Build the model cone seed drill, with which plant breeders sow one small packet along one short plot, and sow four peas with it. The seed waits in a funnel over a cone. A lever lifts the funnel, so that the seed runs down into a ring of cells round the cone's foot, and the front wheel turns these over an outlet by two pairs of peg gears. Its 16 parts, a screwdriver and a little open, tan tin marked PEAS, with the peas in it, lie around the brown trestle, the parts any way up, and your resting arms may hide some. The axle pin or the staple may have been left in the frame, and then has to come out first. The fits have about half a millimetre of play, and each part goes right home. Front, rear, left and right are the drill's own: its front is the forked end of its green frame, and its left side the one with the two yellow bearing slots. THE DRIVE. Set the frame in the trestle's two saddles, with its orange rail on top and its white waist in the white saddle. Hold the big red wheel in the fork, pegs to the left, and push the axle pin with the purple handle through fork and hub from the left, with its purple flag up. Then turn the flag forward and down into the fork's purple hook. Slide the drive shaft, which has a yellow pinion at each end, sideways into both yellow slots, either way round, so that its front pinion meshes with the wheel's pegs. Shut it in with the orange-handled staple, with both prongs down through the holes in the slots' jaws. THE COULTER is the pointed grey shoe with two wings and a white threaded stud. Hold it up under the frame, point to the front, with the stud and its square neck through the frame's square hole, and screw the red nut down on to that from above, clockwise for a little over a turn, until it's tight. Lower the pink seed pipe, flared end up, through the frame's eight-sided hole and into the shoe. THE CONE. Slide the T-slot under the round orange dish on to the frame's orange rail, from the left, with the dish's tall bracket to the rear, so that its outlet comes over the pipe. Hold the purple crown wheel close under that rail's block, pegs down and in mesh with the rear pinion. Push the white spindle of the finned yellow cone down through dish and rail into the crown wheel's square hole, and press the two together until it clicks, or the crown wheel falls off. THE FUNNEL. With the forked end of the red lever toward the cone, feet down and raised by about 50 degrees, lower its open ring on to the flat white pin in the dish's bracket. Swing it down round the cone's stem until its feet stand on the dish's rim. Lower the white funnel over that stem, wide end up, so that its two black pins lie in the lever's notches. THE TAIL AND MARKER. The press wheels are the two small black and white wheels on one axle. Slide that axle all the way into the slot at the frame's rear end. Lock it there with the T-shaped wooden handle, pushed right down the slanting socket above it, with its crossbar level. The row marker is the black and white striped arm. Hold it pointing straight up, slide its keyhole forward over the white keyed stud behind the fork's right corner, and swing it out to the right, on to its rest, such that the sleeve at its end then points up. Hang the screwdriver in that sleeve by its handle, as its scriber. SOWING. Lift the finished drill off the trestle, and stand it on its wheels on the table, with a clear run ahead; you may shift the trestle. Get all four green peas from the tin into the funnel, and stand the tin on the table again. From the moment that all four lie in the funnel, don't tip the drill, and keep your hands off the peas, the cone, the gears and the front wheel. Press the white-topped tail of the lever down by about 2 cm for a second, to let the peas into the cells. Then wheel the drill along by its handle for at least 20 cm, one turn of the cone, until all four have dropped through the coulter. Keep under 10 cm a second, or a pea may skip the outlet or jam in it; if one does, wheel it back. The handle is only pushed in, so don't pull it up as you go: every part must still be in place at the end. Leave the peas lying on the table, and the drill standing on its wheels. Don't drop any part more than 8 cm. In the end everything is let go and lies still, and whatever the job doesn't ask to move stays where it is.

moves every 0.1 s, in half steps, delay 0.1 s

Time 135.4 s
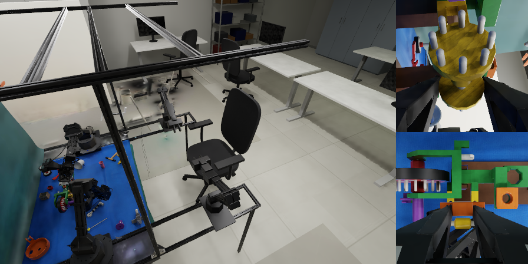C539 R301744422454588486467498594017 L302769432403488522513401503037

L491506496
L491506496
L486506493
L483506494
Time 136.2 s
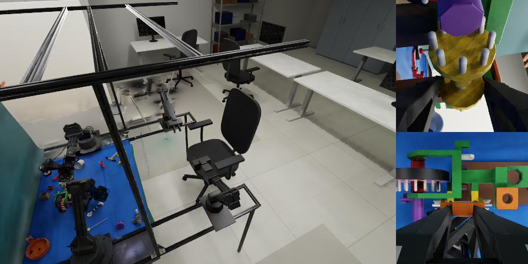C539 R301744422454588486467498594017 L297769430403488522514401505037

L485504495
L485502495
L488502497
L495502497
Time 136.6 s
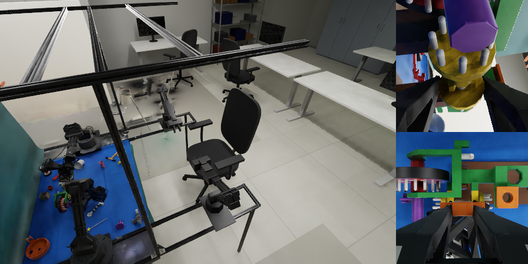C539 R301744422454588486467498594017 L295769430403488522514401505037

hold
hold
hold
L495502497502500496490
L488502497501500494490
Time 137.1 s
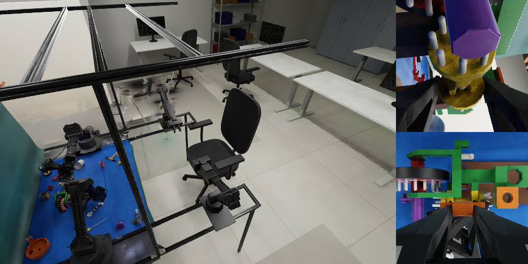C539 R301744422454588486467498594017 L295770429403489522513401505037

L488500497
L488494497
L491492496
L491492496
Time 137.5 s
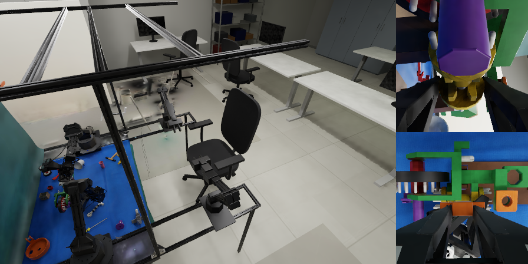C539 R301744422454588486467498594017 L293770429403491523511401506037

L495492497
L496494500
L495492497
L495492497
L495494497
L496494498
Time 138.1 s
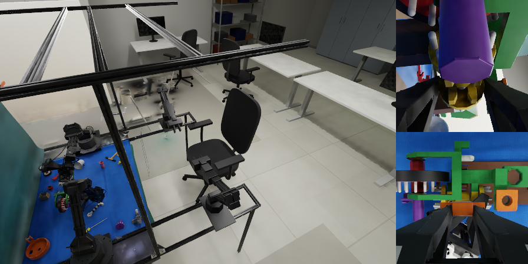C539 R301744422454588486467498594017 L293770429403491523511401506037

L496494498
L496496498
L496496498
L496498498
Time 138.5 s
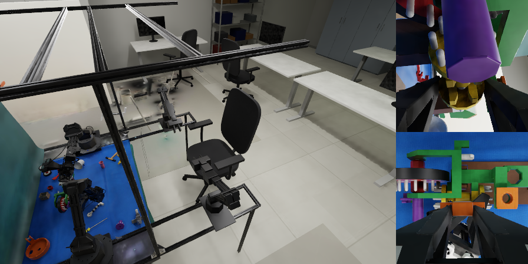C539 R301744422454588486467498594017 L293770429403491523511401505037

L496498498
L496498498
L496498498
L496498498
hold
L498498499502500501521
L498498499502500501521
L500498500500500500517
L510502507
L515502511
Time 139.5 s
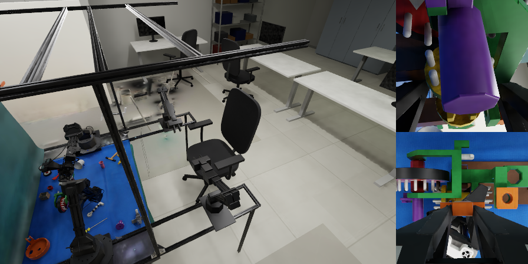C539 R301744422454588486467498594017 L290769427403490520511401504056

L513502510
L510504507
L520502505
L527500504499502502500
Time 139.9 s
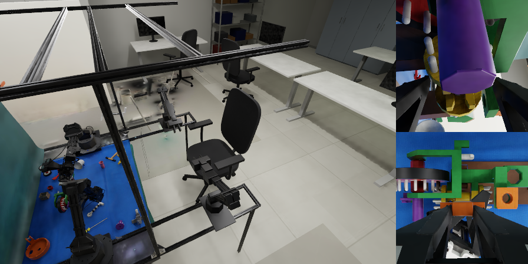C539 R301744422454588486467498594017 L292769428403491522511401504056

L530500501
L525500499499502502500
L517504492
L512506488
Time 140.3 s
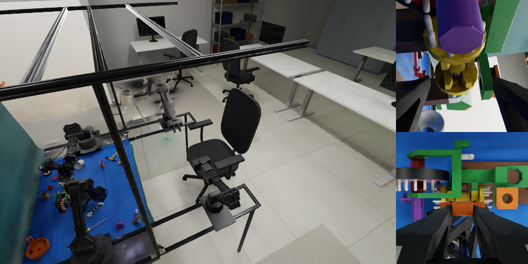C539 R301744422454588486467498594017 L297769429403490524512401504056

L512504488498498499500
L515506487
L515506487498496499500
L511504492
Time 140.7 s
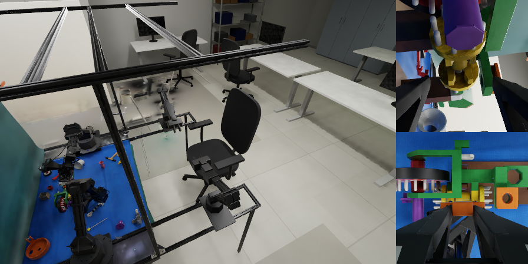C539 R301744422454588486467498594017 L299770428403490523511401505056

L503502493
L500502496
L500502496
L500502496
L500502496
L499502497
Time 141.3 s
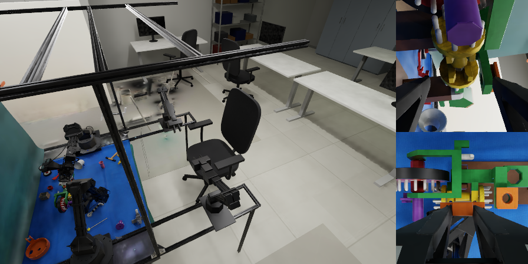C539 R301744422454588486467498594017 L300770427403491522511401505056

L499502497
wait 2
L529492500507510499500
L556482502514520498500
L550482506512516499500
R503510495496498498490 L544478486511516496487
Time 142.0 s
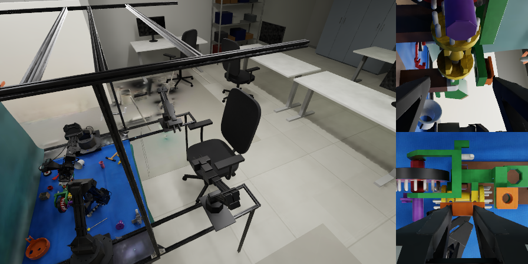C539 R301744422454588486467498594017 L305769427404490528510401500056

R504520491495498497490 L537472458513514495487
R503528495 L531476444511514494487
R500528500495500497490 L526486444507512494493
R498528504496502500490 L521498446500510496493
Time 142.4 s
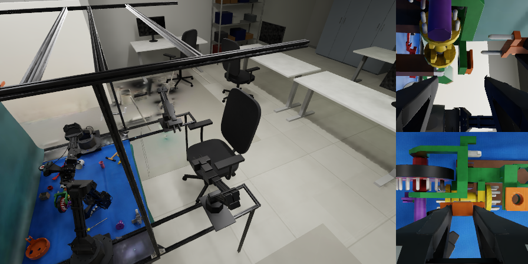C539 R301750421454588484466499594017 L311765420407491535507401492040

R497522505 L520504448498510495495
R496516509497502501490 L520514452495510496500
R495510511499502502490 L521516459495510497500
R495500511 L516514470494508499500
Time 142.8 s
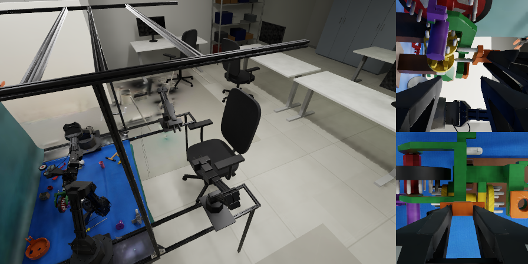C539 R301757421454587485467499594017 L315766411409493540503400491034

R498496508 L512516475492506498500
R499488506 L507518475489504499500
R498486504 L506518478489504499500
R498486504 L505518480489504499500
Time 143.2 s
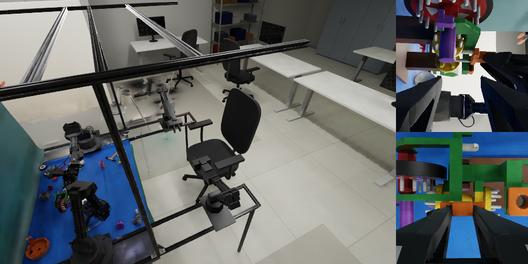C539 R301758422453587485467498594017 L317767407410495544502400494034

R499484502 L504520482489504499500
R499484502 L504518482489502499500
R499488502 L504518482489502499500
R499490502 L503518484491502500500
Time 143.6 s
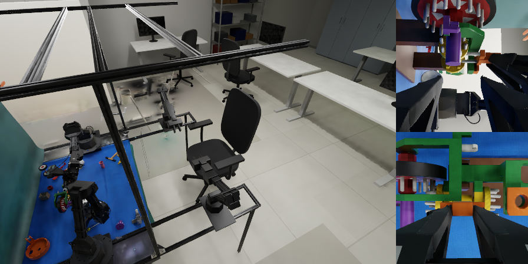C539 R300758422453587485467499594017 L318768405411497546502400497034

R499496502 L501516487492502498500
R502498501 L500512491494500499500
L501510494
L501510494
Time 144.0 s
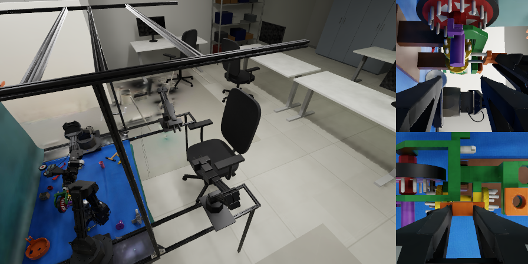C539 R300757422453587485467499595017 L318769404412498547501400499034

L501510494
L500508496
L499504497
L499504497
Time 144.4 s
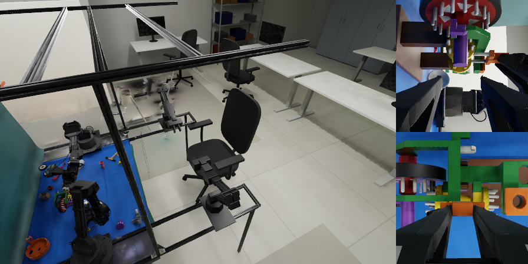C539 R300757422453587485467499595017 L318770403412499547501400500034

hold
hold
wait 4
L481500502499498502500
L462500502497494501500
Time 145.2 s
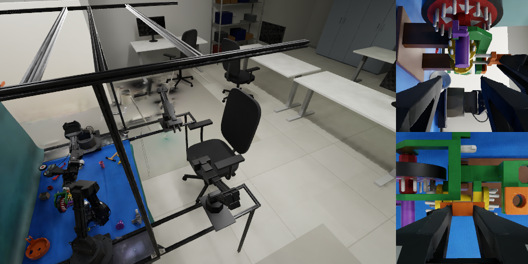C539 R300757422453587484467499595017 L318771403412499547501400501034

L463498498499492502500
L469498510500498500500
L477496525
L480494524
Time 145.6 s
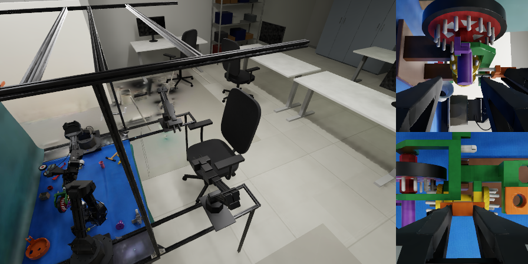C539 R301756422453587484467500594017 L313771403411500545501400503034

L479492521
L482492520
L483490518
L483490518504502502500
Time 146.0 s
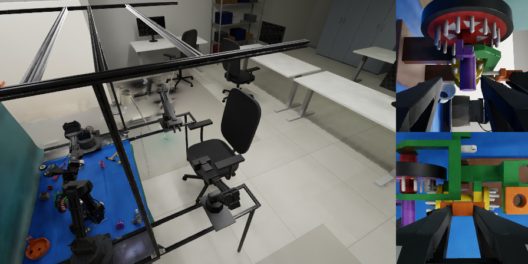C539 R301756422453587484467500595017 L310772405411501545501400504034

L484490519
L486490520
L489488519506502501500
L491488518505502503500
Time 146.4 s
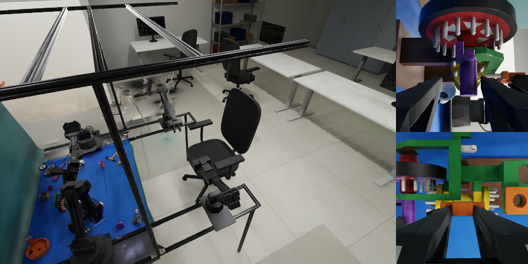C539 R301756422453587484467500595017 L308772407411501547501400504034

L491488514
L494488513
L495488511
L496488509
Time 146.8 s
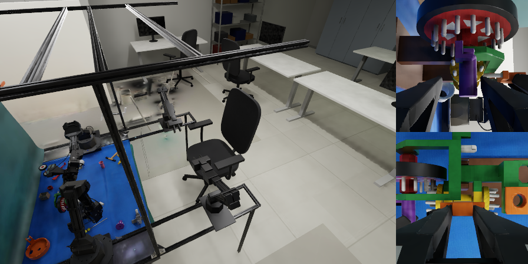C539 R301756422453587484467500595017 L307772408412501547501400503034

L496488509
L497490507
L497490507
L498492504
L499494502
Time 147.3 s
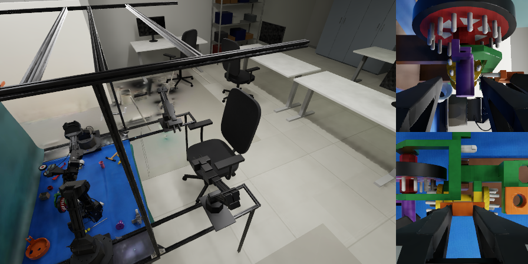C539 R301756422453587484467500595017 L307771409412499547502400502034

hold
L499498502500500500466
L499500502501500498466
L500500500500500500481
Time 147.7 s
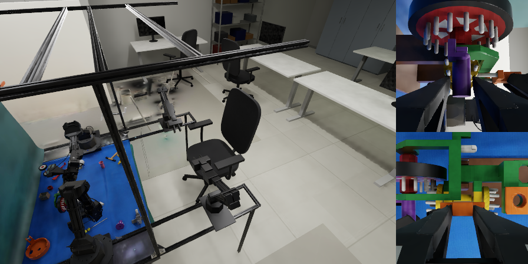C539 R301756422453587484467500595017 L307770409412499547502400501014

L500500500500500500486
L500502500500500500486
L500502500500500500486
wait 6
R500502500501500498490
R501506498
R500508500
R500512500
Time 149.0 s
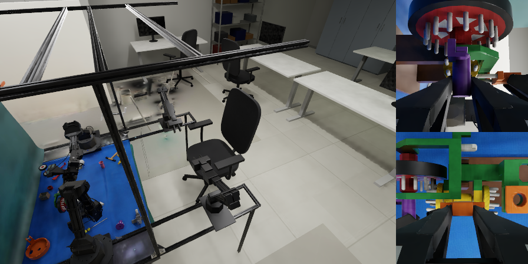C539 R301756422454587484467500594017 L307770409412499547502400501014

R498514499
R497516501
R497520501
R496524503
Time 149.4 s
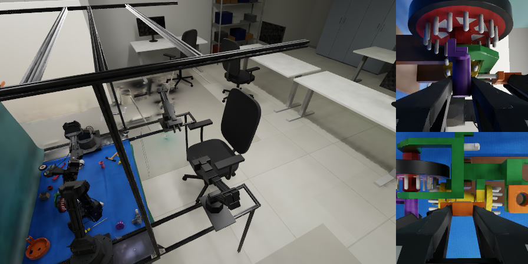C539 R301757422455587483467501594017 L307770409412499547502400501014

R496524505
R496524505504502500490
R495520506
R496518505
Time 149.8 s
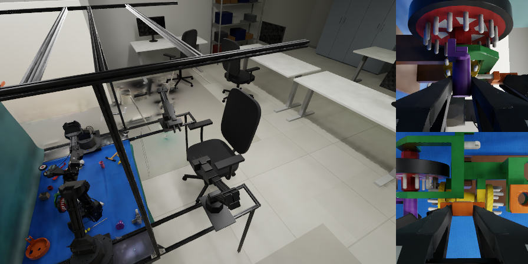C539 R301758422455588483467501595017 L307770409412499547502400501014

R496518505
R496518505
R496518505
R494518504
R496516503
R496516503
R496514503
R496514503
R496514503
R496514503
R496516503
R496514503
R496514503
R496514503
R496510505
R495504506505502503490
R495500506505502503490
R496494505
R500488500
R501482498
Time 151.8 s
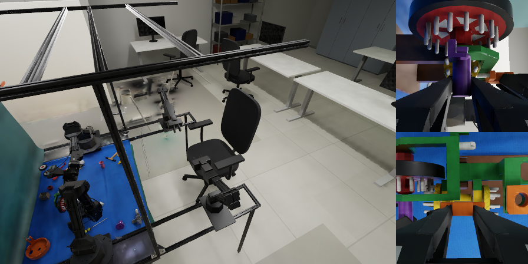C539 R301759423454588486469499595017 L307770409412499547502400501014

R501484498
R500488496
R500488496
R500488496
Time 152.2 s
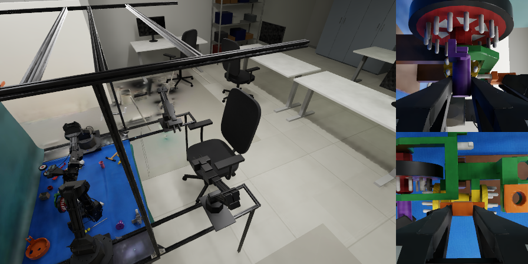C539 R301758423454588487469498595017 L307770409412499547502400501014

R500488496
R500488496
R500490496
R499492497
R498494499
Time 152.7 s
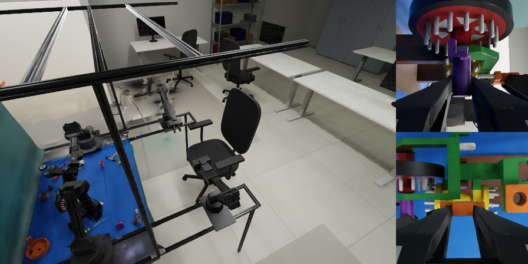C539 R301757422454588486469498595017 L307770409412499547502400501014

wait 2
R501500498498498499490
R504500497
R498498504
R496498509
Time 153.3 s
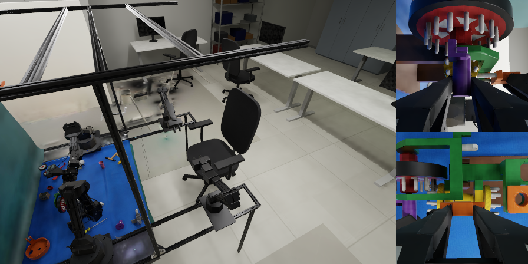C539 R301757422454588486468499595017 L307770409412499547502400501014

R498496508
R499490506
R500486504
R500488504
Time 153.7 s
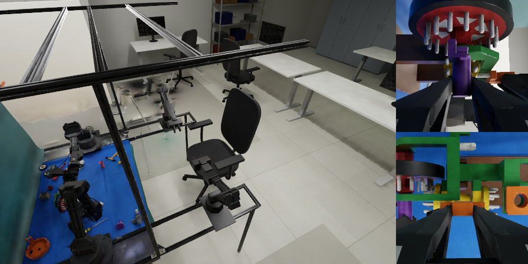C539 R300758423454587486468498595017 L307770409412499547502400501014

R500486504
R500486504
R501490503
R502494501
R502498501
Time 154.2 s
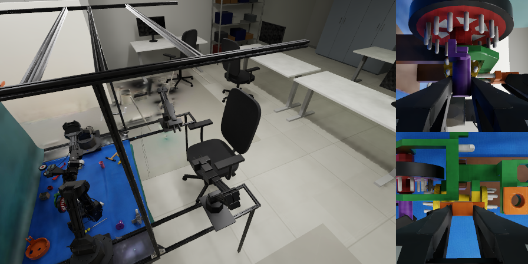C539 R300757423454588485468499595017 L307770409412499547502400501014

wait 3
R502504501499500502490
R503506499
R503508499
R503510499
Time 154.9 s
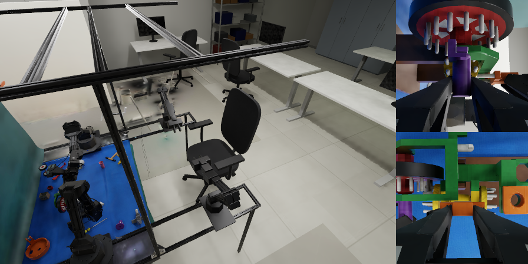C539 R300757423454587485468499595017 L307770409412499547502400501014

R501512498
R501512498
R500514500
R499516502
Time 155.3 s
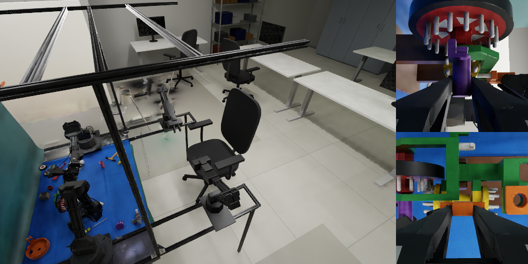C539 R300758423454587485468500595017 L307770409412499547502400501014

R499512502
R501510503
R501508503
R501506503
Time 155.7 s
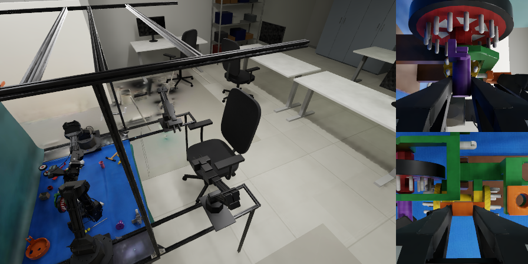C539 R301760423454587484468500595017 L307770409412499547502400501014

R501506503
R501506503
R501506503
R501506503
R501506503
R499504502
R499504502
R499504502
R499504502
R499504502
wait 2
R503502499
R504502500
R504502500
R506504501
R504504500
R503504504
R501504503
R498504504
R497502501
R496502498
R499500497
R500500496
R502502496
R504502495
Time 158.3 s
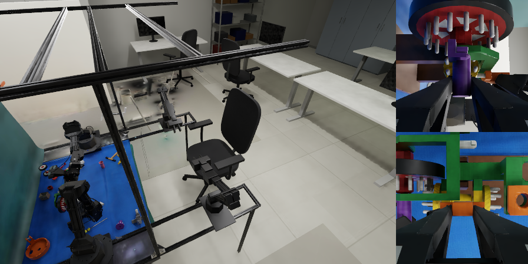C539 R301760423453587484468500595017 L307770409412499547502400501014

R504502495
R505504498
R501504498
R500504500
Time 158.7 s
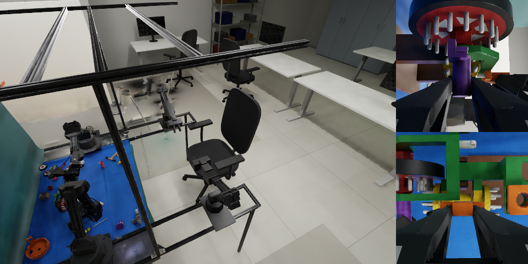C539 R301760423453587485468500595017 L307770409412499547502400501014

hold
hold
hold
hold
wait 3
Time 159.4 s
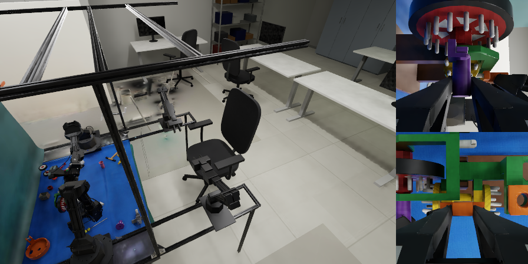C539 R301761423453587485468499595017 L307770409412499547502400501014

hold
R501504498
R499510497
R501516498
R501518498
R501518498
R501516498502500501490
